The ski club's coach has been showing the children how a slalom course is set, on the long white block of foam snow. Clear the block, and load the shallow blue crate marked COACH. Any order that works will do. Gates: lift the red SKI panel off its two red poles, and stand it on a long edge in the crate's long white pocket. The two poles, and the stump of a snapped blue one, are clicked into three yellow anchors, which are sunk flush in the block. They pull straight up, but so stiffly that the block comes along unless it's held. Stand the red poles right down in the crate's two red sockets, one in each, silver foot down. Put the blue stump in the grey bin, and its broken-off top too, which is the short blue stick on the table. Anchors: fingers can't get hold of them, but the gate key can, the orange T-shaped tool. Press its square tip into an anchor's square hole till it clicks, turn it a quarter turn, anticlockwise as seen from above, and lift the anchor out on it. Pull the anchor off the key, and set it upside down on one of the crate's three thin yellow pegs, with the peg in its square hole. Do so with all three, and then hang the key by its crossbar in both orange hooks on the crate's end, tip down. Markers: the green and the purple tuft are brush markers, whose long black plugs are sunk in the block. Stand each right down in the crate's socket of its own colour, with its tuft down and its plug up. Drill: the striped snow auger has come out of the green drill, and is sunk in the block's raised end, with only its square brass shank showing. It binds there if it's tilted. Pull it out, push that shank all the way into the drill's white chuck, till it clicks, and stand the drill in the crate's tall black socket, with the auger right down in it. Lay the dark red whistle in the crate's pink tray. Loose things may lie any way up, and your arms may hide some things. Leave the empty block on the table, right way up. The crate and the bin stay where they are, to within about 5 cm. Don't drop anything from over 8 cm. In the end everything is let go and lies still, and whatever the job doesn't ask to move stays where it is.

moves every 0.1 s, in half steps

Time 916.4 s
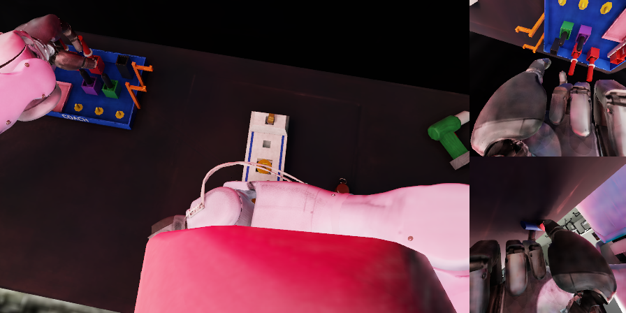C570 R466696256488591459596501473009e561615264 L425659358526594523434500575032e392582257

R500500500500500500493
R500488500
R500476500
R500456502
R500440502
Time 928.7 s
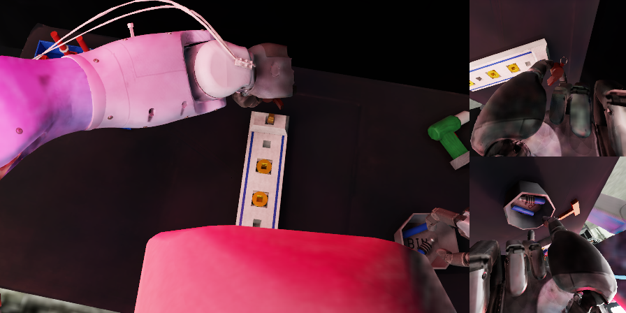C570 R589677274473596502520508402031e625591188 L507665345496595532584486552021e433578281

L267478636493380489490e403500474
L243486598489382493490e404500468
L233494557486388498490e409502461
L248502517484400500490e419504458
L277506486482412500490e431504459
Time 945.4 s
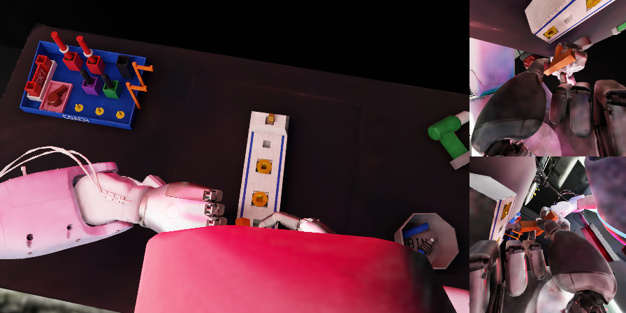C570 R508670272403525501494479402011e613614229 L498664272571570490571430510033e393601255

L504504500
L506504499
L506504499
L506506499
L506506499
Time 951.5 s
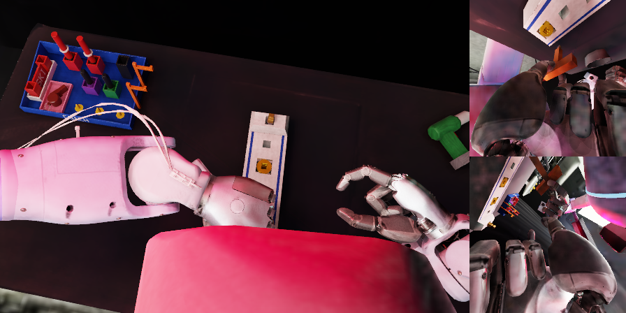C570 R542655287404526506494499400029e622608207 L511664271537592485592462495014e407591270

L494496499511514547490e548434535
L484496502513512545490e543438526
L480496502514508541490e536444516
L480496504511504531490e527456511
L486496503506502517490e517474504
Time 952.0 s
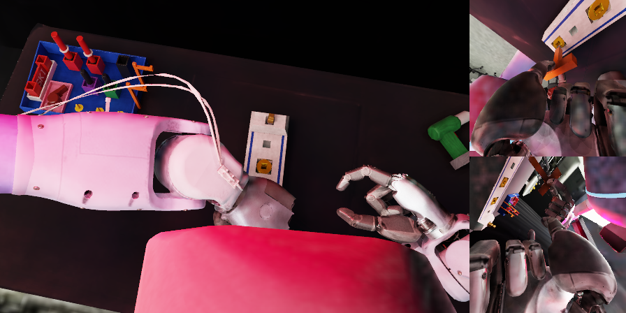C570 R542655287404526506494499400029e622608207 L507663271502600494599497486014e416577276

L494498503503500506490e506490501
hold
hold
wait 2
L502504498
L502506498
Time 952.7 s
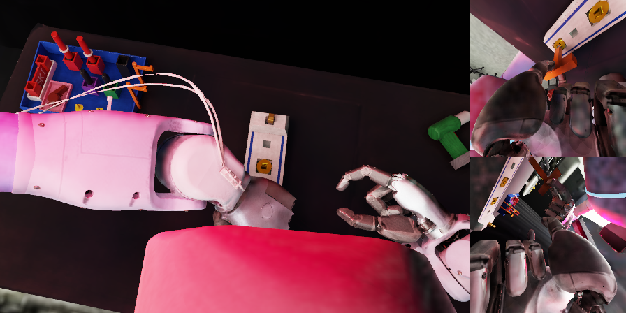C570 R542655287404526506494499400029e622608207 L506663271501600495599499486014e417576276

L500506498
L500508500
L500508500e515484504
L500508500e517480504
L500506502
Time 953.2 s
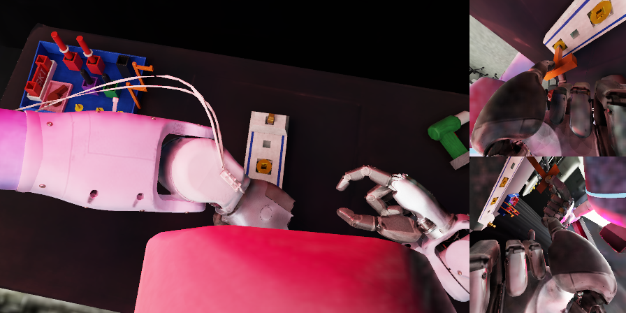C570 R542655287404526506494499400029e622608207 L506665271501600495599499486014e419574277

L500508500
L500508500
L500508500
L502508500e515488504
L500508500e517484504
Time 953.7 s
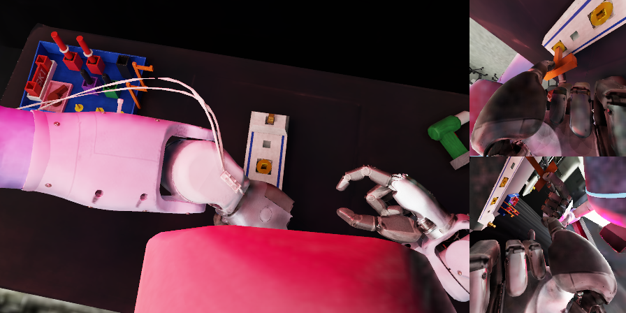C570 R542655287404527506494499400029e622608207 L506667271501600495599498487014e421574277

L500506500
L500508500
L500508500
L500506500
L500504500
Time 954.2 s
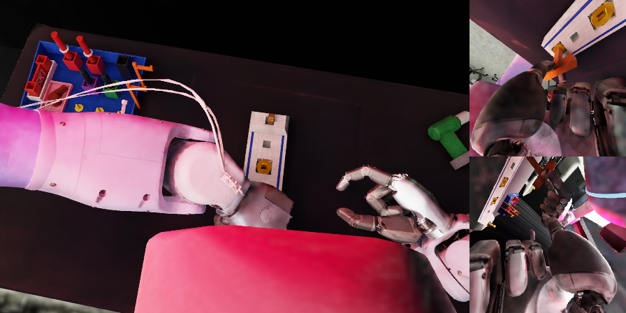C570 R542655287404527506494499400029e622608207 L506669271501600495599499486014e422573278

Le512486503
L500504500e514484502
L500504500
L500500500
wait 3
L500502500500484500490
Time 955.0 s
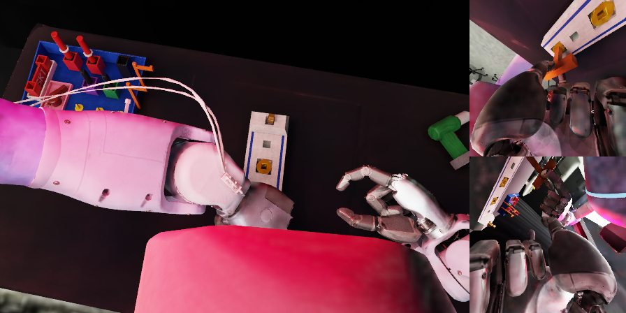C570 R542655287404527506494499400029e622608207 L507669271501600495599498489014e423572278

L500502500500468500490
L498500502500464500490
L498500502500464500490
L500500500500462500490
L500500500500462500490
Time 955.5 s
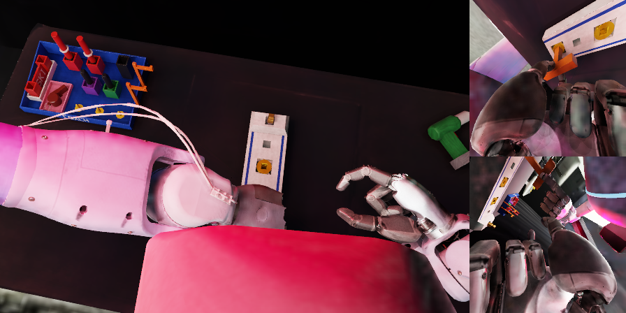C570 R542655287404527506494499400029e622608207 L507669271503600495597498522014e418573276

L500502502500464500490
L500502502500464500490
L498500500500464500490
L498500500500464500490
L498500500498462500490
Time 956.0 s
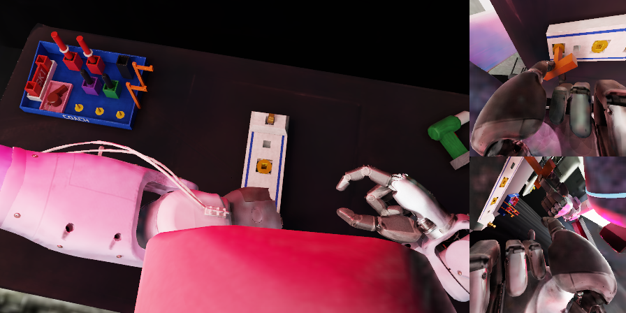C570 R542655287404527506494499400029e622608207 L507669271505600497584498554014e414576274

L500502500498462500490
L500502500500480502514
L500500500500496502511
L498500500500500500508
hold
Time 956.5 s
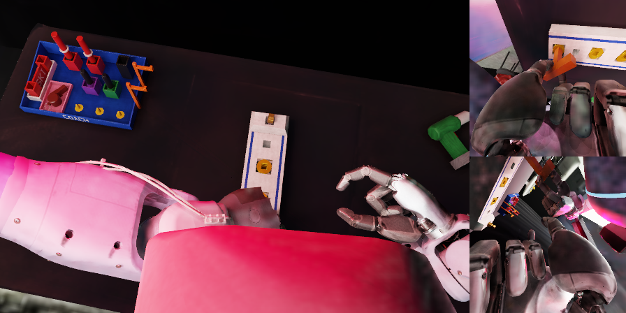C570 R542655287404527506494499400029e622608207 L507669272504600497576499564020e413578274

hold
hold
L502484500498502500500
L500468500
L498460500500502500513
L500458500500502500513
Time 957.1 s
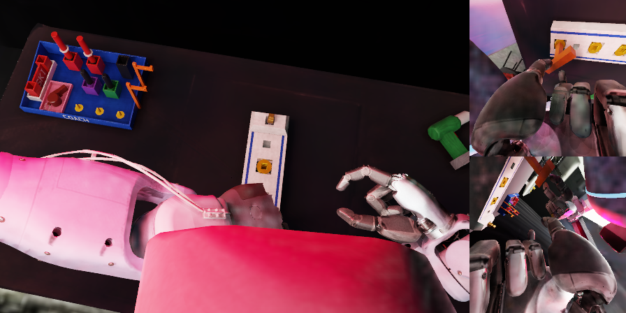C570 R542655287404527506494499400029e622608207 L507662271504600496578499563028e411575273

L500476502500500500507
L498494502
hold
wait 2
L501500506e496504498
L501496524498502496500e483516492
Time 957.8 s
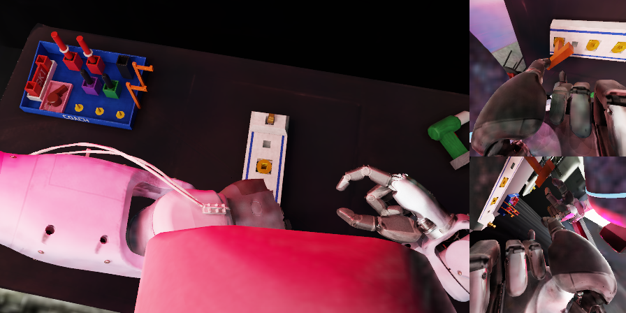C570 R542655287404527506494499400029e622608207 L507660273505600496578499563031e409574271

L493494547497502490500e466528482
L479494567495500488500e453536471
L458496579495500492500e446540462
L433502584496498496500e445540456
L414508578492496499500e448534451
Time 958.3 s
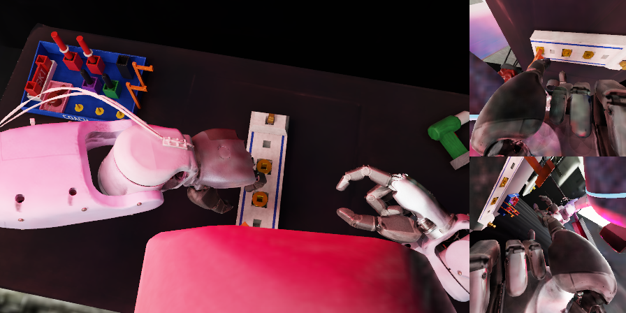C570 R542655287404527506494499400029e622608207 L496659292512599491578496562031e397583263

L406512562492496501500e457526454
L416512543494496503500e466518461
L446508524496496502500e479510476
L479502510e493504491
L496500502
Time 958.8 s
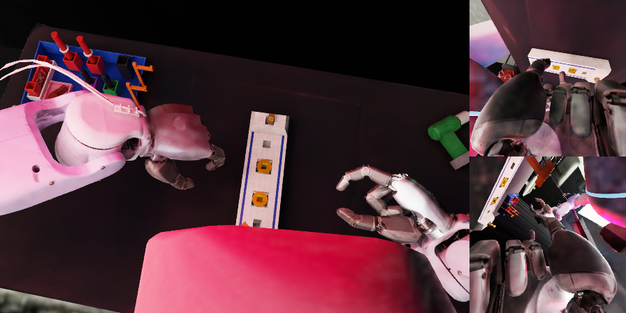C570 R542655287404527506494499400029e622608207 L482661300511599488576500565031e391587256

hold
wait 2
R488498497498496500500e498502504
R452496487497484494500e496506517
R413496473497468486500e491510533
R387496458497454476500e487510552
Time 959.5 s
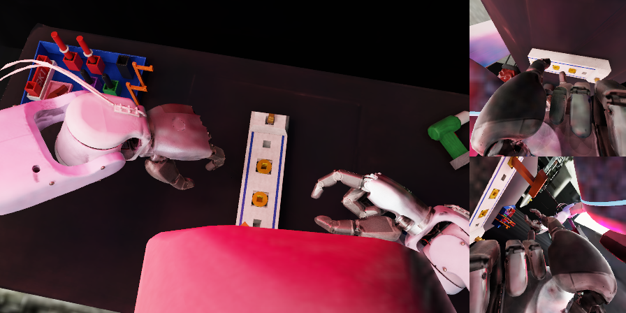C570 R529655283407534488511497401029e621608213 L482661300511599488576500564031e391587256

R379500445504446461500e483504564
R391510437513444448500e478498573
R415522441523446437500e474488579
R445528456537452430500e473476581
R476528480547460429500e470466578
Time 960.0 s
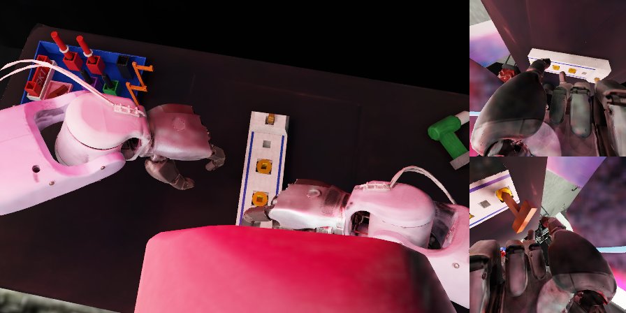C570 R507661269454582466554496416029e615606232 L482661300511599488576500565031e391587256

R498520504551468434500e471460567
R510508521550478444500e474460555
R513498527542486459500e480466538
R508496519526492477500e488478521
R503498508509496493500e495492509
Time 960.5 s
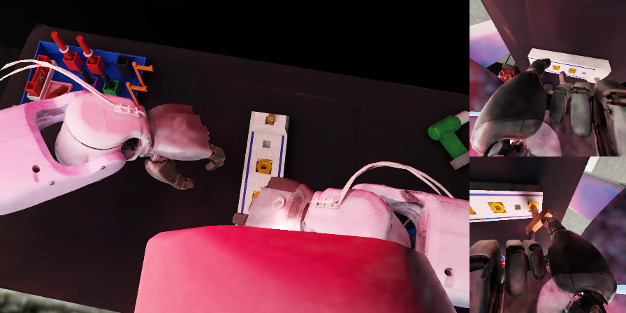C570 R508662273493600494566500425029e610598243 L482661300511599488576500565031e391587256

hold
hold
hold
hold
R500502500500500500540
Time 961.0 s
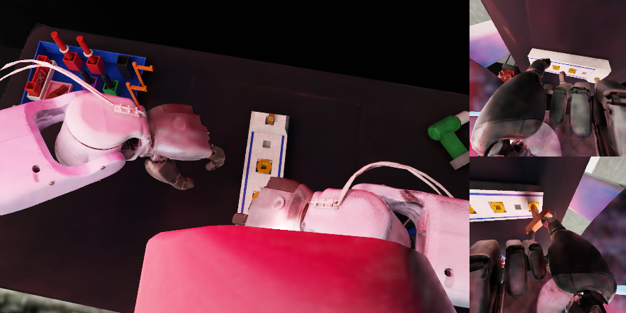C570 R508662273493600494566500425039e609598243 L482661300511599488576500565031e391587256

R502504500500500500540
R502506500500500500540
R502508500500500500523
R500508500500500500511
R500506500
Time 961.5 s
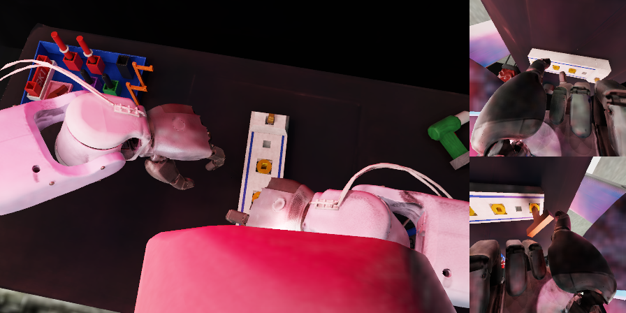C570 R509664273493600495566500425088e609598243 L482661300511599488576500565031e391587256

R500516498
R500526498
R500518498
R500510500500500500496
R500510500
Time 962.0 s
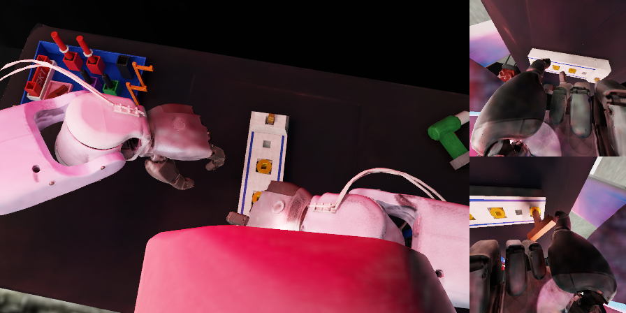C570 R509668273493600495566500425087e609599243 L482661300511599488576500565031e391587256

R500506498500500500460
R498502498500500500460
R498500500500500500460
R500500500500500500460
R500500500500500498460
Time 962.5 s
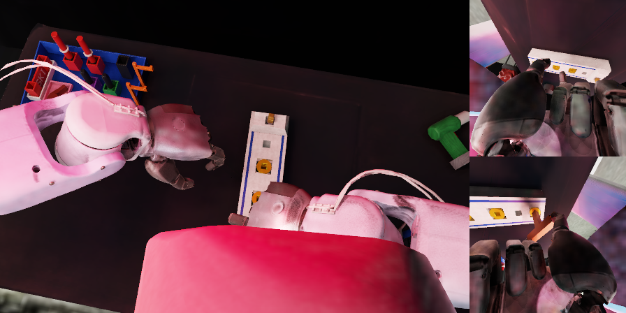C570 R509668273493600495566500425073e609599243 L482661300511599488576500565031e391587256

R498500500500486498490
R498500502500474500490
R498500504500470500490
R498500502500468500490
R498500502500470500490
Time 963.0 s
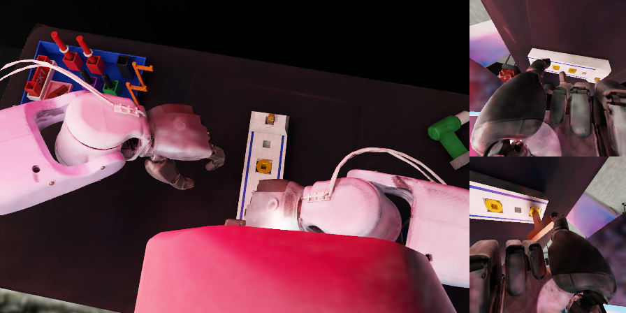C570 R508668274495600493582500443073e606597247 L482661300511599488576500565031e391587256

R498500502500470500490
R496500502500468500490
R496500502500468500490
R496500502500470500490
R496500502500470500490
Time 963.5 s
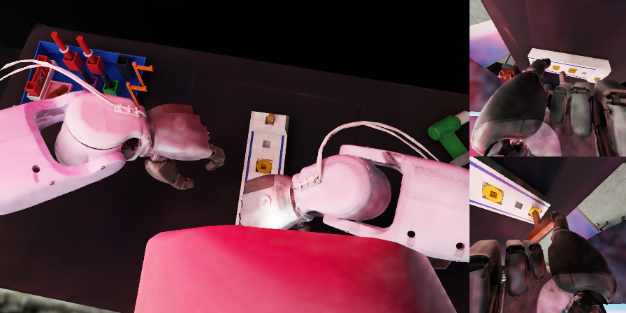C570 R508668274497600492595500469073e602594251 L482661300511599488576500565031e391587256

R496500500500468500490
R496500500500468500490
R498496500500484500490e482468518
R500490500500500500490e491462509
R500482500502506500490
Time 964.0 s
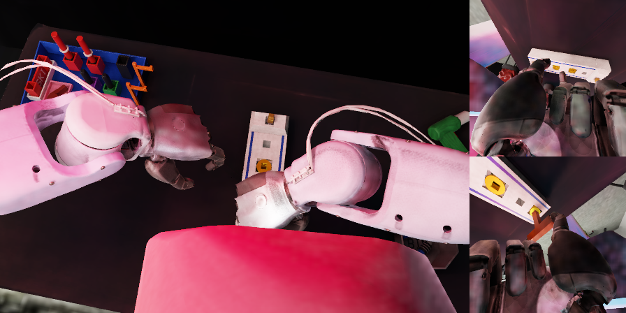C570 R508667274498600492599501484073e598588255 L482661300511599488576500565031e391587256

R500478498500508500490
R500446500500506500490
R500414502e509442489
R500444502e502456496
R502488500
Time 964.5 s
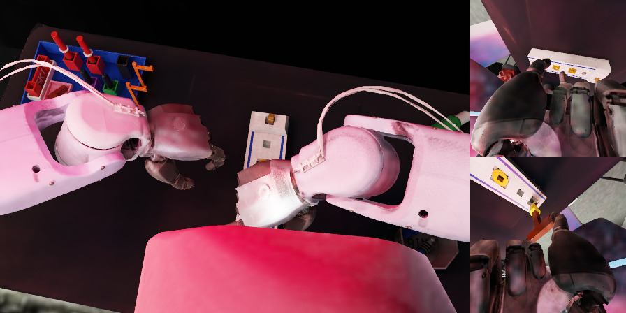C570 R507654274498600492598501480073e601581253 L482661300511599488576500565031e391587256

hold
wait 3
R493490507497506508490e506506495
R483464532490520535490e526524479
R485430570485538564490e548544457
R511406605486552578490e558552439
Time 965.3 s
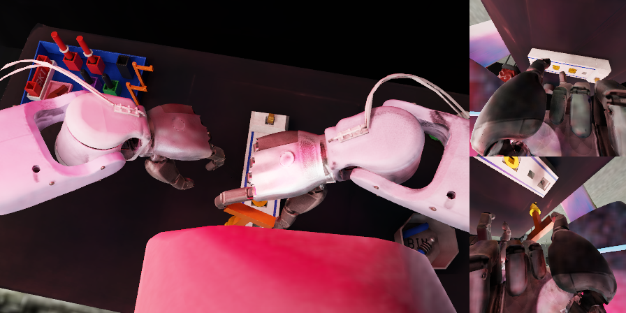C570 R505643285462592488587530460073e606587247 L482661300511599488576500565031e391587256

R550402625494558577490e555546432
R575416617501554562490e544534437
R565448578502536538490e528520457
R529480529501514514490e510508483
R504496504
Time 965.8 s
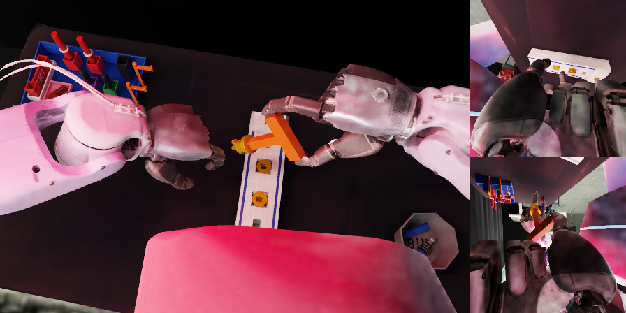C570 R518628305429571506552558437073e615594236 L482661300511599488576500565031e391587256

hold
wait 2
R494502505504502504490e498504502
R477502513511504511490e491514511
R460500516518506518490e484522518
R453498515520506522490e482528520
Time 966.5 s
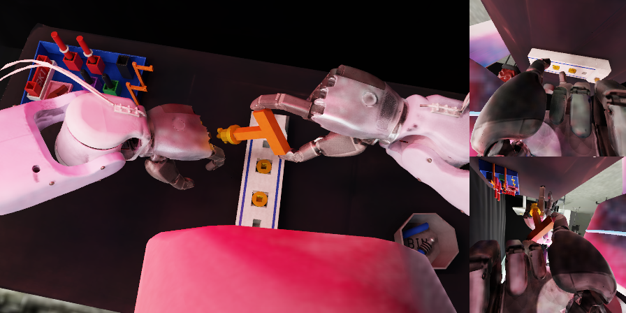C570 R512629307423562515544569442073e613597238 L482661300511599488576500565031e391587256

R457494509518506522490e482526518
R470494503512504517490e487518511
R488498501505500508490e494508505
hold
hold
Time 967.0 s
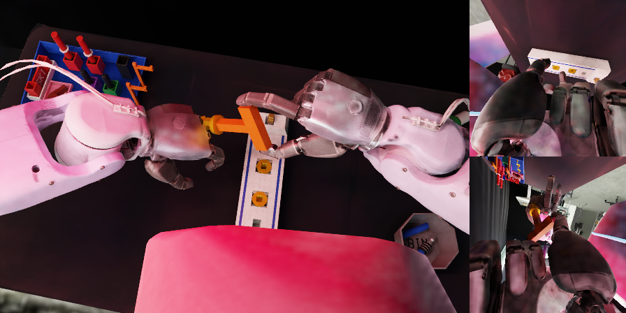C570 R507628308418553521536577447073e611600241 L482661300511599488576500565031e391587255

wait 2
L500500498498498498500e498504498
L498500496489494491500e495514492
L494498497476488484500e490524485
L490494497469480477500e485534475
L480492498465476472500e482536466
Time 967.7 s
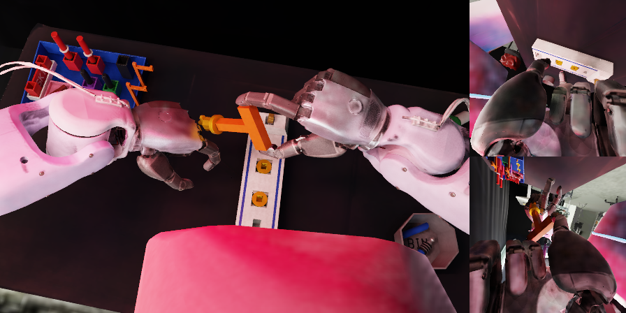C570 R507628308418553521536577447073e611600241 L481660299527592472569502572031e389592252

L466488504462474468500e480534460
L457484511464472468500e479530458
L449480515469472469500e481522456
L443478516473472471500e481514458
L443480516479476474500e484508463
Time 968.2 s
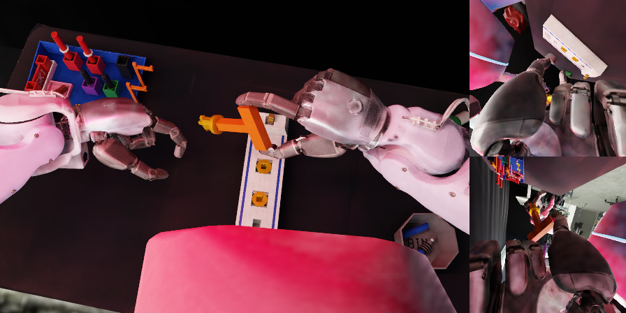C570 R507628308418553521536577447073e611600241 L469654303560569459550507586031e384599242

L453484513486482481500e489504473
L471490507491490489500e494502485
L488496503496496496500e497500494
hold
hold
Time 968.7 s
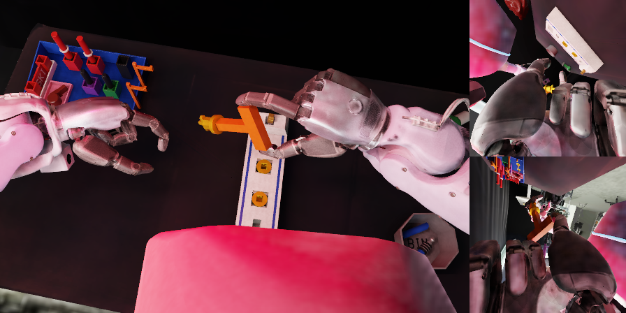C570 R507628308418553521536577447073e611600241 L464653304567563460545509589031e383600239

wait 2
L506498503498500496500e502506504
L527494509489498487500e511526513
L554488516477498476500e527552523
L571484523468498465500e541576530
L579476526459496452500e555594524
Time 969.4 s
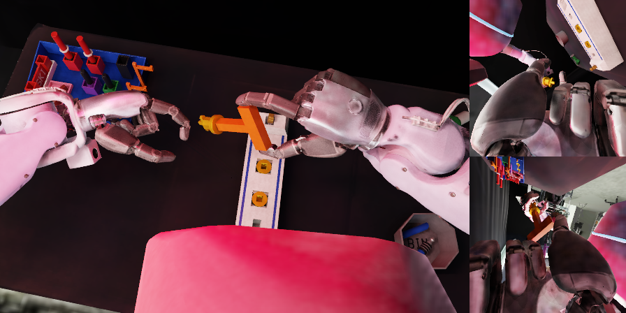C570 R507628308418553521536577447073e611600241 L475649309579538452546516587032e390612242

L575472526449492441500e568606511
L557474524445492434500e578612494
L531484523444490428500e586610477
L504496522446486427500e588600460
L482514516450486431500e583584451
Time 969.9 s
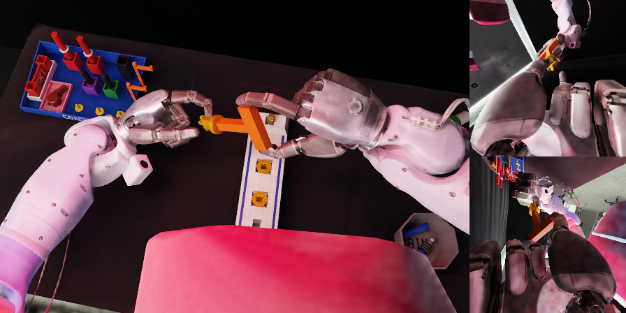C570 R507628308418553521536577447073e611600241 L483645316583460461552527581032e410638239

L469526507459486440500e575564452
L468528499469486453500e558546456
L478520498481490472500e533524472
L492510499493496491500e513508491
hold
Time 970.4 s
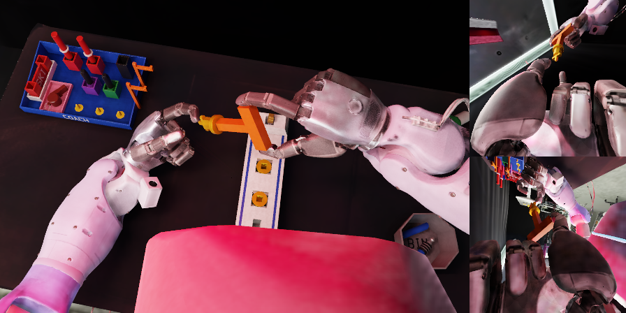C570 R507628308418553521536577447073e611600241 L477649316569431478553528580032e421648231

hold
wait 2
L525474493504504496500
L551448488505508493500
L547452487504504498500
L535464488
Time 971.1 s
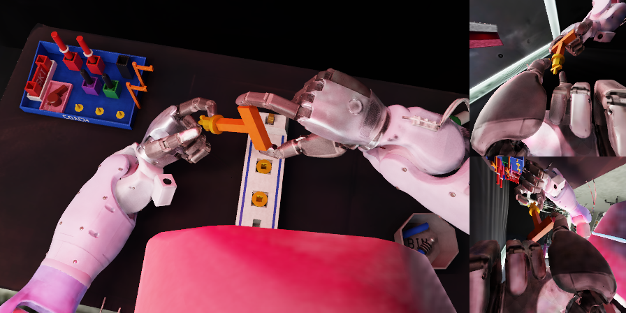C570 R507628308418553521536577447073e611600241 L486641314567430474557524579032e422648230

L519480492
L510490497
L504496500500500500467
L500500500500500500467
L500500500500500500486
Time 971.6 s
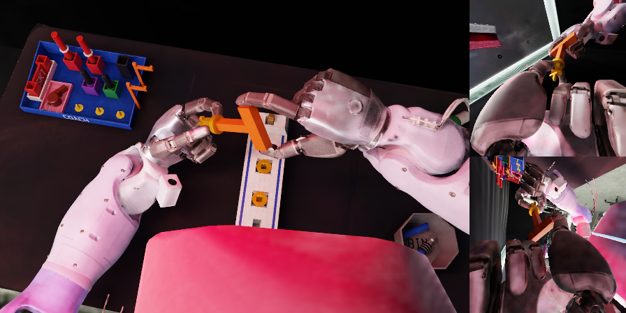C570 R507628308418553521536577447073e611600241 L488638313567431473557524579017e422649229

L500500500500500500486
L500500500500500500486
L498502502
L494504503
L492506505e508504497
L490506505e508504497
L494504503
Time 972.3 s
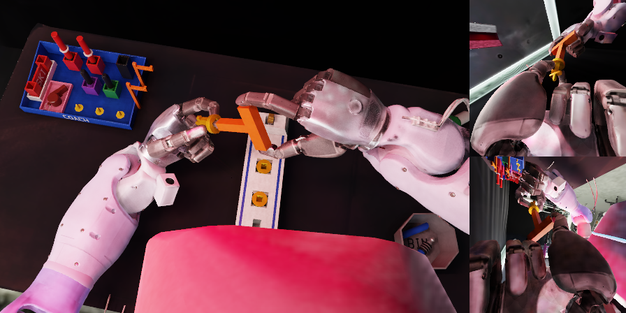C570 R507628308418553521536577447073e611600241 L487640314567430473557524579017e423649229

L492506503
L492506503
L494504505
L494502505
L494502503
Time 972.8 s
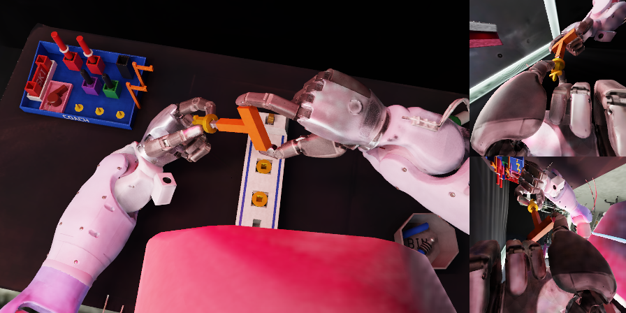C570 R507628308418553521536577447073e611600241 L485641315567431474557525579017e423649230

L494504503
L492504503
L492502503
L494502503
L494504503
